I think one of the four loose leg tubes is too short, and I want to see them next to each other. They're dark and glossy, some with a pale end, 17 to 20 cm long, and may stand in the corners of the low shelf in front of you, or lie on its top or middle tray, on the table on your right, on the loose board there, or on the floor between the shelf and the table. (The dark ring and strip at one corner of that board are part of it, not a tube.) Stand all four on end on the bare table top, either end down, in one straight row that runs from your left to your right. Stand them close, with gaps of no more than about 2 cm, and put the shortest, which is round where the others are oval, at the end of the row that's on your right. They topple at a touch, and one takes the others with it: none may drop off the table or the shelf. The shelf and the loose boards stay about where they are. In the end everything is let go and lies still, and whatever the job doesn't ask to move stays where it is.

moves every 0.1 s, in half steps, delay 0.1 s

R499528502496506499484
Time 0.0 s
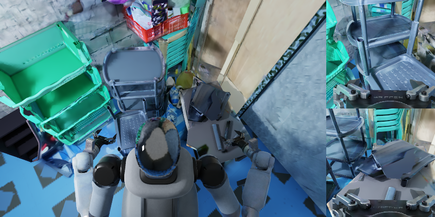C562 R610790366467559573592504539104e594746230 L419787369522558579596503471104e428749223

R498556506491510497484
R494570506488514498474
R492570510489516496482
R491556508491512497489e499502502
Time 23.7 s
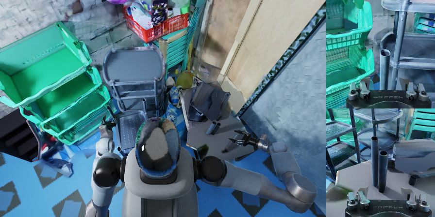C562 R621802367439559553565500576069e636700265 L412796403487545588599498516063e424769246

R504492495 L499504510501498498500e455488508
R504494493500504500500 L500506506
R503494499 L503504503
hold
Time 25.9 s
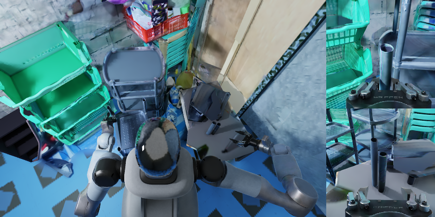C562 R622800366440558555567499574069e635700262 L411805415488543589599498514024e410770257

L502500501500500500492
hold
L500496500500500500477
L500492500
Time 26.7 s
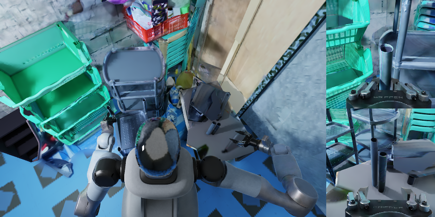C562 R622800366440558555567499574069e635700262 L411804415488544589599498514023e410770257

L501480503
L502488501
L502488501
L500486500
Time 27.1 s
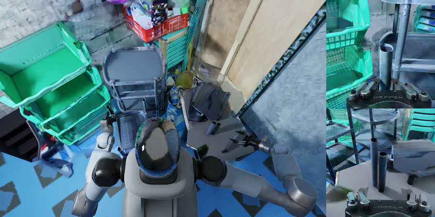C562 R622800366440558555567499574069e635700262 L411802415488544589599498514023e407768257

L500482500e480490504
L499486502e475488504
L501488503
L502488501
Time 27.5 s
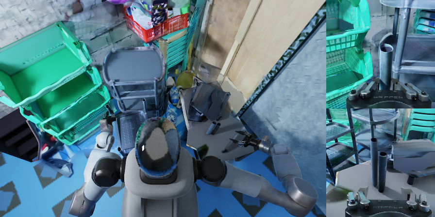C562 R622800366440558555567499574069e635700262 L411800415488544589599498514023e405767258

L500484500
L497488501
L497488501e477488505
L497486501e473484505
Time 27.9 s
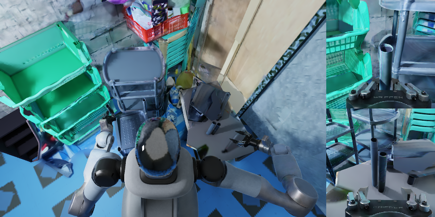C562 R622800366440558555567499574069e635700262 L411798415488544589599498514023e404766258

L499482502
L502488501
L500494500
L497496501e491494501
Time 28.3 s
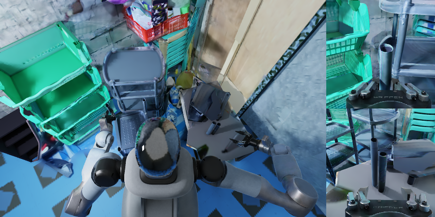C562 R622800366440558555567499574069e635700262 L411796415489544589599498514023e401765259

L497498501e491494501
hold
hold
hold
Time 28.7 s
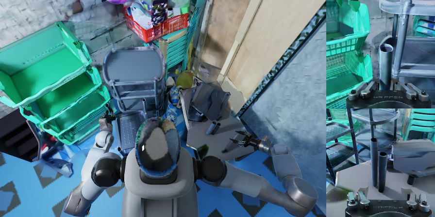C562 R622800366440558555567499574069e635700262 L411796415488543589599498514023e400764259

L511486498499504496490
L525474496497506490490
L549468493494512485490
L568472492494518479490e468478508
L593478487491524470490e458470513
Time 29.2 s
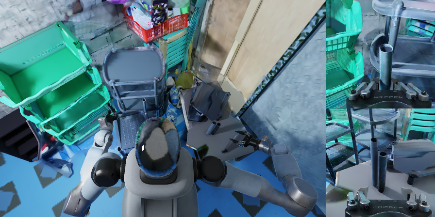C562 R622800366440558555567499574069e635700262 L419793413498547588599489508023e399763259

L610488483488528466490
L624496479487532464490
L627498480488532460490e466484531
L627504480490536463490e454476541
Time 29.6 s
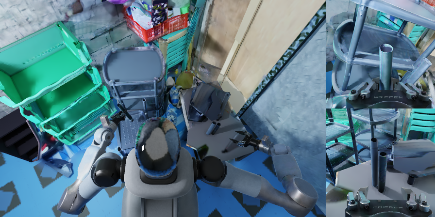C562 R622800366440558555567499574069e635700262 L443791409529551581592463489023e393760262

L624510479492538468490
L624512477497542472490
L627514476500544475490e470492568
L624518477505546479490e471494583
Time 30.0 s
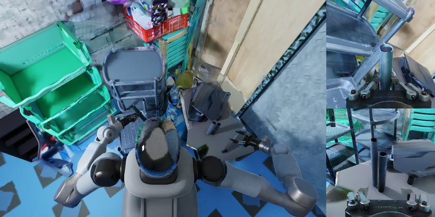C562 R622800366440558555567499574069e635700262 L470791404563542566574442466023e388759271

L627518476510550482490
L626520478512550483490
L625516481512548483490
L625518481515546488490
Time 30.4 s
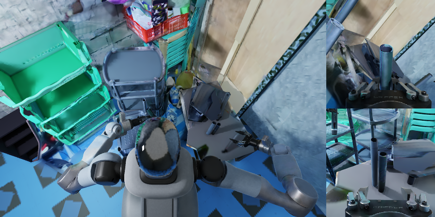C562 R622800366440558555567499574069e635700262 L497793398587527541548437439023e388762288

L627516482517544493490
L627514480523538500490
L627514482528534505490
L630514479530532512490
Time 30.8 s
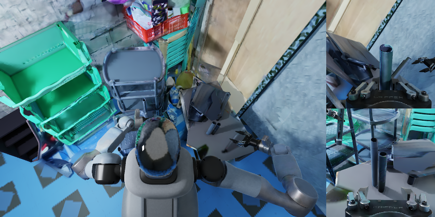C562 R622800366440558555567499574069e635700262 L523797393596521517525447419023e399769306

L629512481534528518490
L630508479536526519490
L631508475536526519490
L629512476536524519490
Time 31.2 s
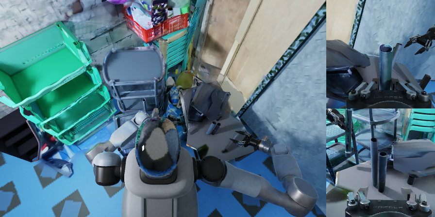C562 R622800366440558555567499574069e635700262 L549800388595531503513471405023e412772322

L624514477533524520490
L606516481526520515490
L591516489523516512490
L565524495516510510490
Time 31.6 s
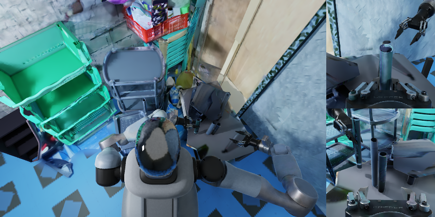C562 R622800366440558555567499574069e635700262 L572802384591542497500494400023e427772336

L553520495508506507490
L525516500
L506508502
L496506505
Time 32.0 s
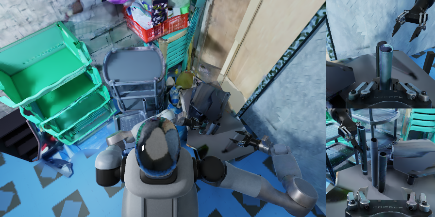C562 R622800366440558555567499574069e635700262 L581805382589545496496500400023e435771340

L496504505
L496504505
L497502503
L497502503
hold
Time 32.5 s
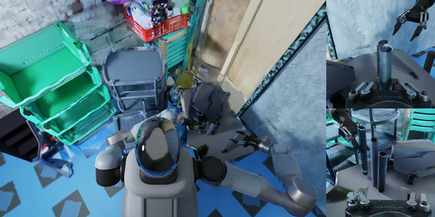C562 R622800366440558555567499574069e635700262 L581806383589545496496500400023e435771340

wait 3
L504502499
L509504499
L513504498501500498490
L513502500
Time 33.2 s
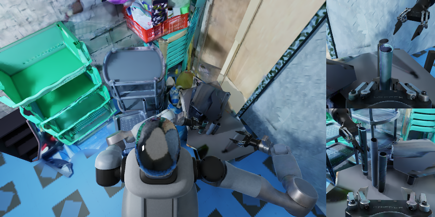C562 R622800366440558555567499574069e635700262 L582806383589546496496500400023e436771341

L511504499e499490515
L511504498e500488517
L511506499503502499490
L508506501
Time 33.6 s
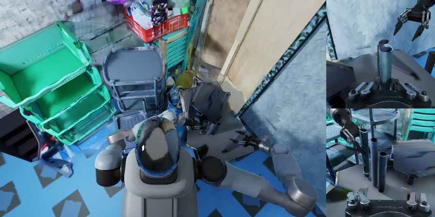C562 R622800366440558555567499574069e635700262 L584807383589545497496500400023e436769342

L509506499
L509506499
L510504497e500490513
L505504498e497488516
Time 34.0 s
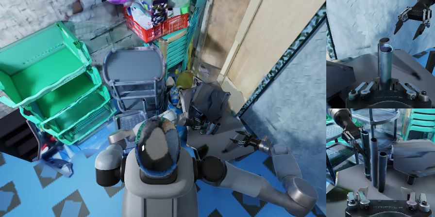C562 R622800366440558555567499574069e635700262 L585808383590544496496500400023e437769343

L500506500
L499508502
L502506501
L503506499
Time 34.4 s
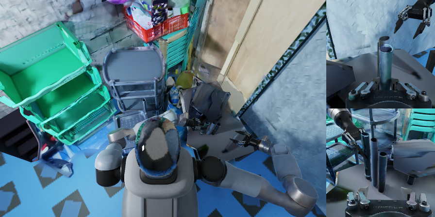C562 R622800366440558555567499574069e635700262 L585810383590544496496500400023e437768345

L503506497
L500500500
hold
hold
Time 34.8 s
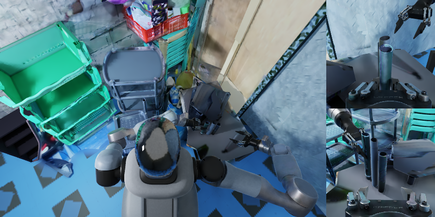C562 R622800366440558555567499574069e635700262 L585810383590544496496500400023e437768345

hold
L500500500500500500523
L500500500500500500523
L500500500500500500521
L500500500500500500507
hold
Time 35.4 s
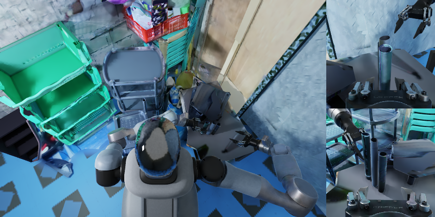C562 R622800366440558555567499574069e635700262 L585810383590544496496500400045e437768345

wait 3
L485494501
L470490502
L452486505500498500500
L446482503500496500500
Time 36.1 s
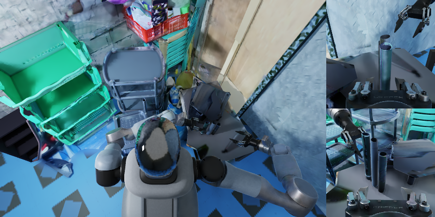C562 R622800366440558555567499574069e635700262 L581809384589545497496501400045e433768344

L429480510500486500500
L416478516501480498500
L402480519499470497509
L395480528498460499508
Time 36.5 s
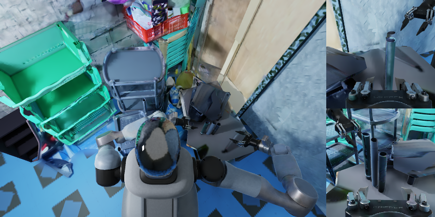C562 R622800366440558555567499574069e635700262 L565806388589545508508501400046e419768337

L387480527498452499511
L384478530501448498507
L380482529501446498507
L380482529499446497500
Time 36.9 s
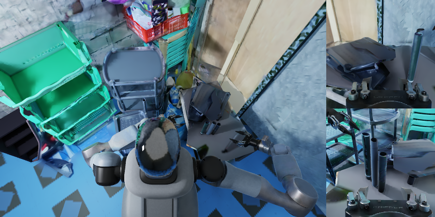C562 R622800366440558555567499574069e635700262 L541803397580545539543501410058e404769319

L381482527498444499500
L378484528498444499500
L380480524499446497500
L376482527498444499500
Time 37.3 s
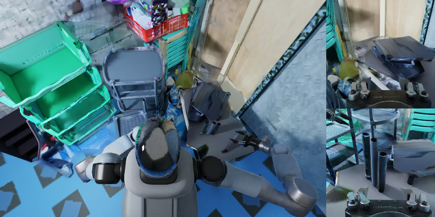C562 R622800366440558555567499574069e635700262 L515800404558545567575501434060e399771300

L378478524498444499500
L382474523499446497500
L388478525501448498500
L395484529500452500500
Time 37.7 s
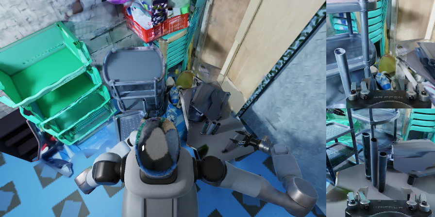C562 R622800366440558555567499574069e635700262 L489796411527546585595501469060e403773287

L417496533498462499500e530516498
L433500536499468497500e520512515
L457508538500480500500
L477516536500488500500
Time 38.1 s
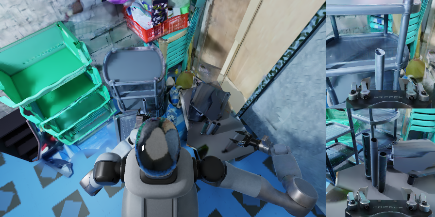C562 R622800366440558555567499574069e635700262 L473795417505546588600501494060e409777285

L488514523
L495506509e494498511
Le489496507
hold
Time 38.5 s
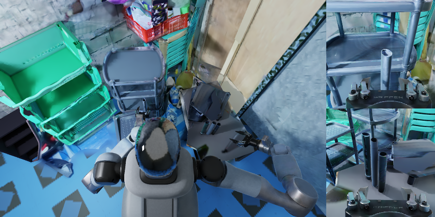C562 R622800366440558555567499574069e635700262 L471797421501546589600501498060e410778288

hold
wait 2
L505510510502492501500
L507518522502482501500
L512526527500484500492
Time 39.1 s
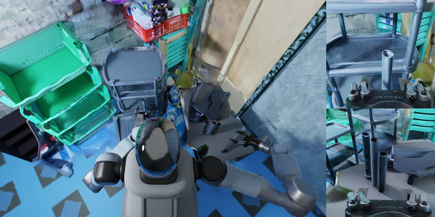C562 R622800366440558555567499574069e635700262 L470798422497545589600502503060e412779289

L507526530500488500492e526510534
L497526528500494500489e503500535
L498524529500500500493
L496514518500500500490
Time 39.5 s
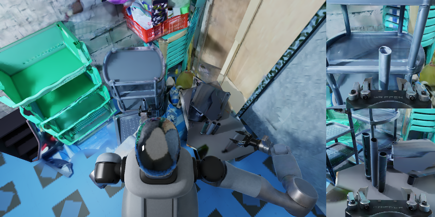C562 R622800366440558555567499574069e635700262 L472803428491545589600501510051e418781294

L497506508500500500492
L499500502500500500467
L499500502500500500470e487494514
L500500500500500500479e487494514
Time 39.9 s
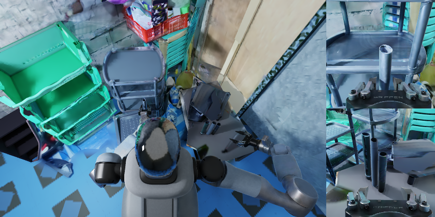C562 R622800366440558555567499574069e635700262 L471804429491545589600501510029e418781296

L500500500499500502490
L500500500500500500490
L500500500500500500491
hold
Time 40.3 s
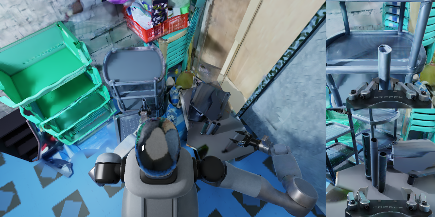C562 R622800366440558555567499574069e635700262 L471804429491545589600501509024e416780297

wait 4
L500496500
L500490500
L500486500
L499488502
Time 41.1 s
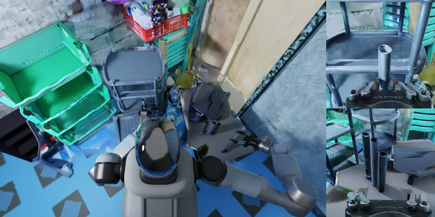C562 R622800366440558555567499574069e635700262 L471804429491546588600501509024e416780298

L499486502
L499486502e488494515
L500484500e486492516
L499488502
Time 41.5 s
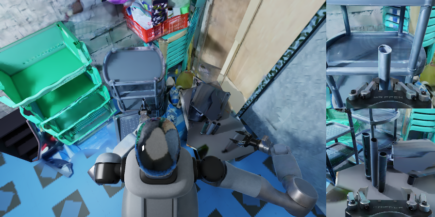C562 R622800366440558555567499574069e635700262 L471802429491546588600501510024e415780299

L500488500
L500488500
L502484501
L500490500e488494515
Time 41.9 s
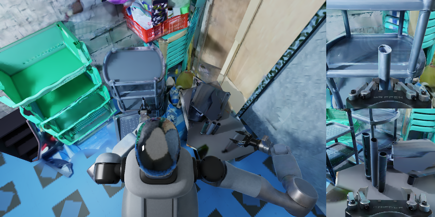C562 R622800366440558555567499574069e635700262 L471800429491546589600501509024e414779300

L500490500e485492518
L502486501
L504484501
L502490501
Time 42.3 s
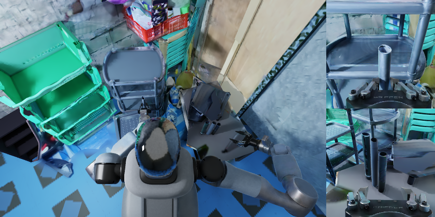C562 R622800366440558555567499574069e635700262 L471798429491545589600501510024e412778302

L502490501
L500488500e488492517
L502484501e487490521
L502486501
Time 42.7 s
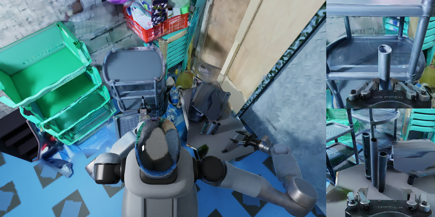C562 R622800366440558555567499574069e635700262 L471796429491546588600501510024e411777304

L504494499
hold
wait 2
L510488495500504500490
L518474491500508500490
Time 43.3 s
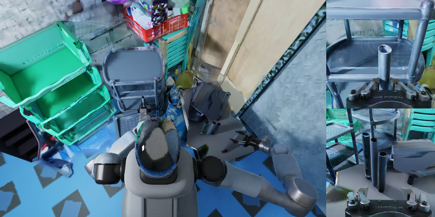C562 R622800366440558555567499574069e635700262 L471795429491546589600501509024e410777305

L537472483500518500490
L555480475500526500490
L581496460500538500490e451470513
L599504451500546500490e443462518
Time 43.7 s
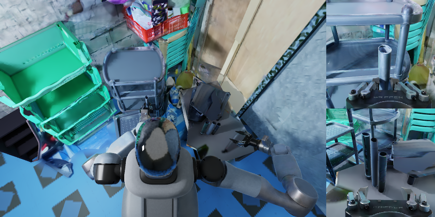C562 R622800366440558555567499574069e635700262 L480791425504546589600501494023e406774306

L609512448500552500490
L616518447498556499490
L612520450500558500490
L609520453499558502490
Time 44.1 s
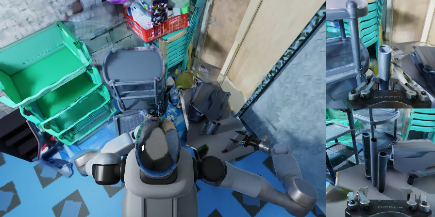C562 R622800366440558555567499574069e635700262 L504794414538546580590500457023e397767310

L603520457499556502490
L602516461499556502490
L600516462499554502490
L602514461502554501490
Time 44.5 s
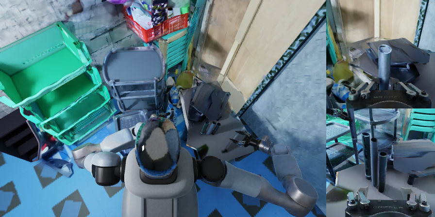C562 R622800366440558555567499574069e635700262 L526797404567547557565500424023e395762321

L607516454500556500490
L607520452499556502490
L607520454502554501490
L607522452502550501490
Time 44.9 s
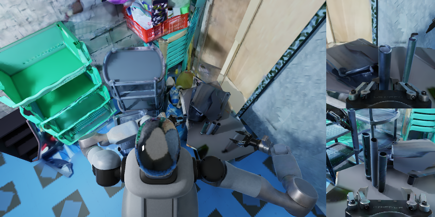C562 R622800366440558555567499574069e635700262 L549800392585546525529499404023e402759335

L592526460499540502490
L582524469499534502490
L561526483499522502490e566508529
L549524492502514501490e554514514
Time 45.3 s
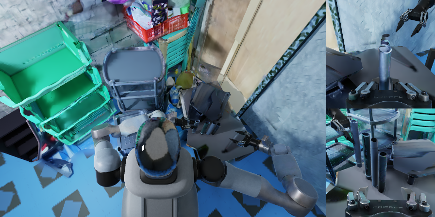C562 R622800366440558555567499574069e635700262 L567804383589546500501499400023e416758348

L525516496
L509506499
hold
hold
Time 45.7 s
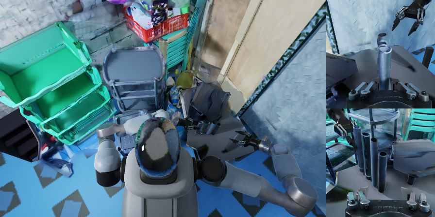C562 R622800366440558555567499574069e635700262 L572806383588546497497500400023e422760349

hold
L502504501
L502506501
L504506501
L504506499
L504508499
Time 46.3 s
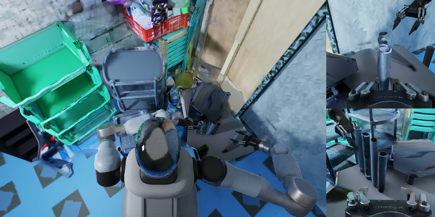C562 R622800366440558555567499574069e635700262 L572807383588547497497500400023e423760349

L503508499
L503508499
L503506499
L501506496
